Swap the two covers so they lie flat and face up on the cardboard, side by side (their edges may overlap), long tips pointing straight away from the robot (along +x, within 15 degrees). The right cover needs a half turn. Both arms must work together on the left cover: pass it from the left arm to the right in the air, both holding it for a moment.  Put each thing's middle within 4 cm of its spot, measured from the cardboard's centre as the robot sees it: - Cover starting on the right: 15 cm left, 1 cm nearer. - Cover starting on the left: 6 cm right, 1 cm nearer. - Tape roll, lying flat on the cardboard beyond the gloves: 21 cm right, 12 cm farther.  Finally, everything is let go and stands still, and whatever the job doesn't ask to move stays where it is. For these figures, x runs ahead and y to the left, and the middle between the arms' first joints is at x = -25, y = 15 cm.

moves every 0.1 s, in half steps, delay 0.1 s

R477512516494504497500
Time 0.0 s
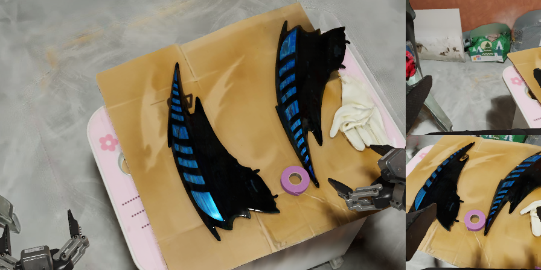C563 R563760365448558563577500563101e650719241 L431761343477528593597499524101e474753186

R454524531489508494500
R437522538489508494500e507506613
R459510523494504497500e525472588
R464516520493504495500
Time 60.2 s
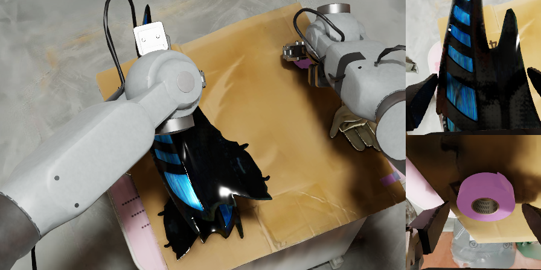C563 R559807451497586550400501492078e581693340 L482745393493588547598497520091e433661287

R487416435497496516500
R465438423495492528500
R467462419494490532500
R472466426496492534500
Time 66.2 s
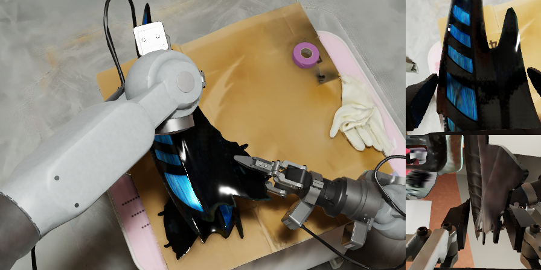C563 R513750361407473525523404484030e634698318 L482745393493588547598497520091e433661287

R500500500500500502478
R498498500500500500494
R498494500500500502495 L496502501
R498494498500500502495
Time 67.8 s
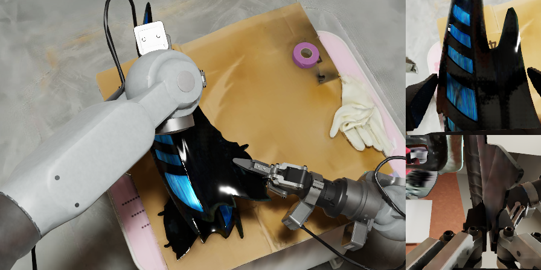C563 R513750361407473525523404485006e634698317 L483745394493588547598497520092e433661287

R499502504 L498500498500500500508
R503514507 L504498499
R503512505 L506498499
R501510504 L506498499
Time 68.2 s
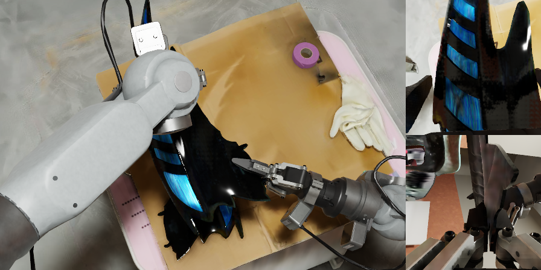C563 R512749361407472525524404485005e634698317 L482745394493588547598497521100e433661287

R502508502 L504498499
R500504500 L504472487512500502500
L504444474524500504500
L509446469522502504500
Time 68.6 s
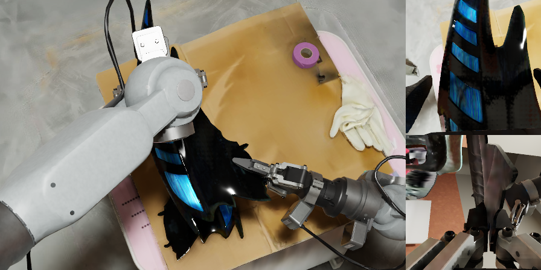C563 R513750361407473525524404485005e634698317 L481742392492585552598497521100e430660285

L497458461519502505500e456502464
L478462451521500506500e445508452
L486480463512500500500
R522516514497498495496 L480496466504502501500
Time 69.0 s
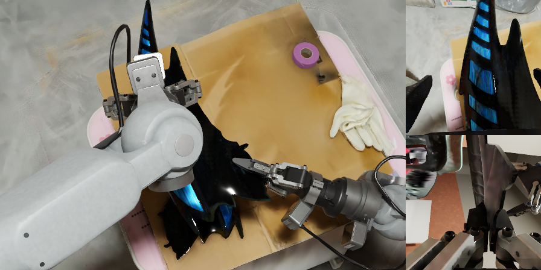C563 R513750361407473525523404485005e635698317 L479733385488576564598497521100e421659277

R542534528494498489496 L457498466506500503500
R558542539496500485496 L442504459508500503500
R538524527497500491496 L469506470e468514464
R536524527497500491496e512500488 L467508468502500500500e468518462
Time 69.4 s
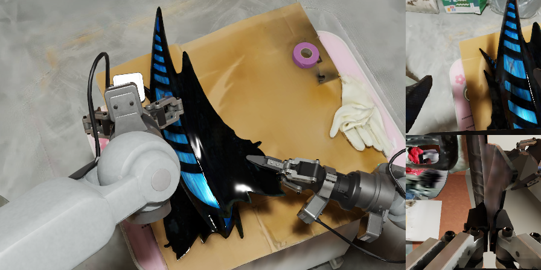C563 R520756366405481525517402489005e636696317 L470732379487573568598498521100e414659268

R545530530494500489496e512500488 L458506464504500501500
R562540541494502487496 L442508457506498501500
R540524527497500491496 L467508470
R536524525497500491496 L467510468502500500500
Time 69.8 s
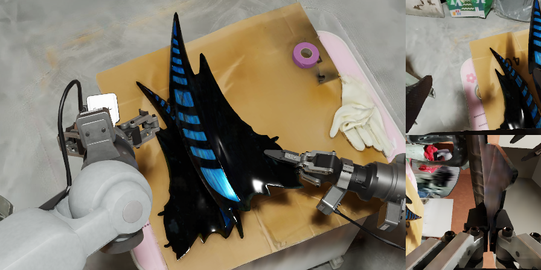C563 R528762371404488525510401493005e638696315 L461733373486570570598498522100e407662259

R544530530494500489496 L456506464506500503500
R556540538494500487496 L439510457506498503500
R540524527497500491496 L469508470e478520453
R538524527497500491496 L465508469502500500500e478522450
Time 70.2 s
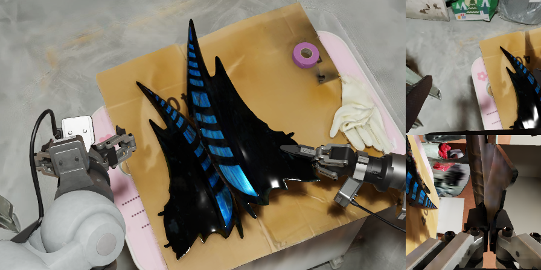C563 R537769376403496525503400497005e637696315 L452734366484567573598499522100e402663248

R542532530494498489496 L456506464506500501500
R554540538495500485496 L440508457506498503500
R536524527497500491496e498508498 L469510470
R534526524497500491496 L490508486
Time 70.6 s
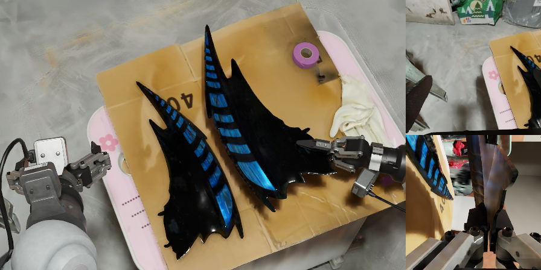C563 R545775381403505524496400501005e636696316 L443734360483564575598500522100e398666237

R542534530493500491496 L503504496
R547536535494500489496 L500504498
R544544530496500489496
R536544525497500491496
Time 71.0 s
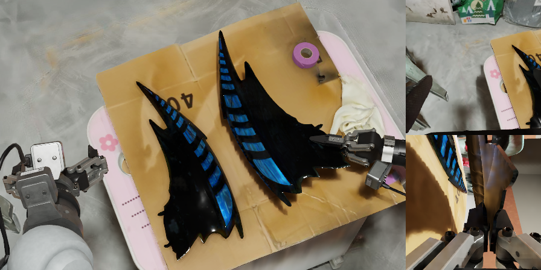C563 R552782386403512522489401506005e634699317 L443734359483564575598500522100e397666235

R527536517497500493496
R518532511
R511532508
R506532503499498496496
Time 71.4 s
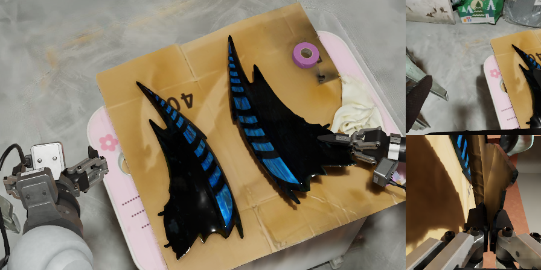C563 R557789389404515522486401507005e629704319 L443735359483564575598500522100e397666235

R508520503
R507512505
R502514500
R500516500
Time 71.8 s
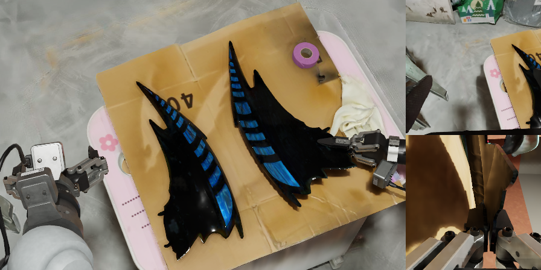C563 R557793389404517521485401507005e626708319 L443735359483564575598500522100e397666235

R502516500
R502516500
R502516500
R502510500
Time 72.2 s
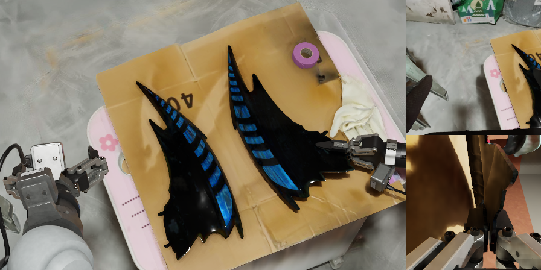C563 R557796389404517521485401507005e623711319 L443735359483564575598500522100e397666235

R502504500
hold
hold
hold
R506510501498500487538
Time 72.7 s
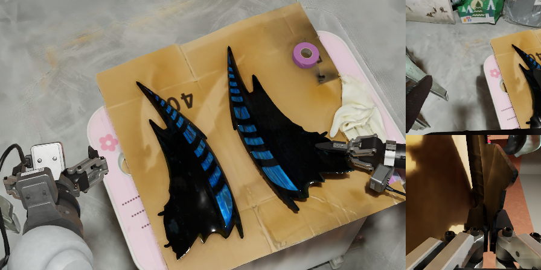C563 R557797389404517521485401507005e623712319 L443735359483564575598500522100e397666235

R510518502498500475538
R508510501499500473529
R500510498496498475510
R499512496496498475500
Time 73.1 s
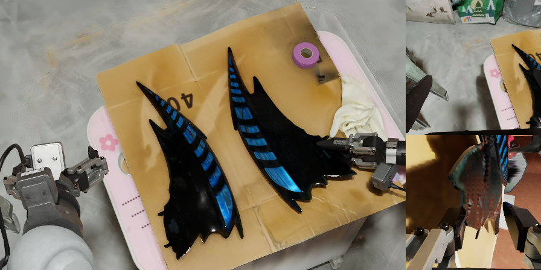C563 R560802390408534521467406509041e628704320 L443735359483564575598500522100e397666235

R500512498497498473500
R526498492498498487500
R547486488
R569486486e522472492
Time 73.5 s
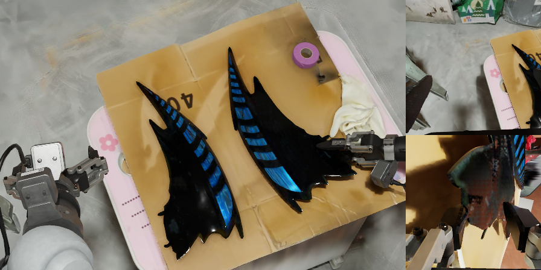C563 R562802389413546519455411510041e633696319 L443735359483564575598500522100e397666235

R567474489e526464488
R548446490
R536428490
R530412493
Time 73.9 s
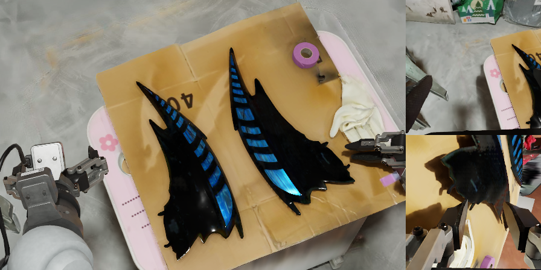C563 R575795386414547520454412510041e640689315 L443735359483564575598500522100e397666235

R524406492
R521402496
R521402496
R511442496
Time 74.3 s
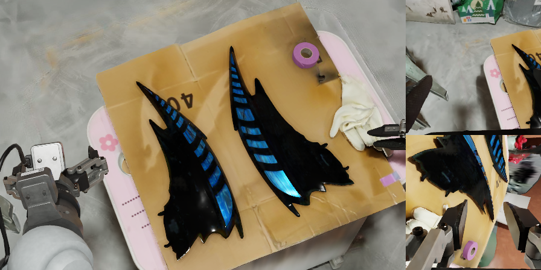C563 R581777385414547520454412510041e648679308 L443735359483564575598500522100e397666235

R505480495
R501498496
hold
hold
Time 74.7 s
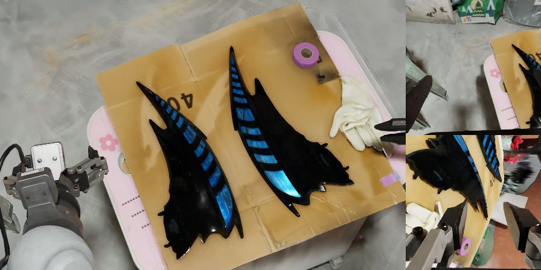C563 R582772385414547520454412510041e649673307 L443735359483564575598500522100e397666235

hold
hold
hold
hold
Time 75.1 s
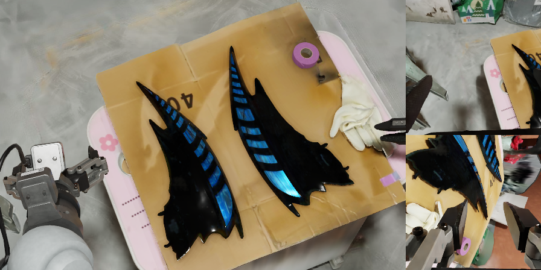C563 R582772385414547520454412510041e649673307 L443735359483564575598500522100e397666235

hold
hold
hold
hold
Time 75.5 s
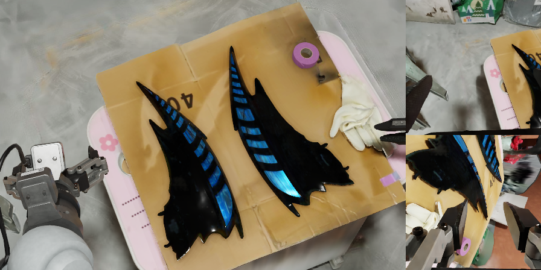C563 R582772385414547519455412510041e649673307 L443735359483564575598500522100e397666235

hold
hold
hold
hold
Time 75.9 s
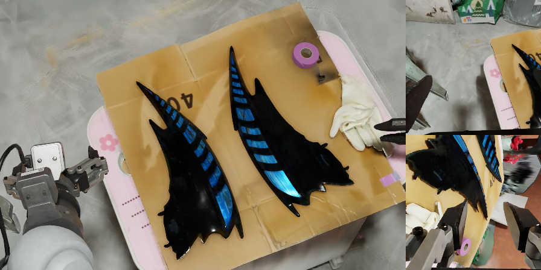C563 R582772385414547519455412510041e649673307 L443735359483564575598500522100e397666235

done
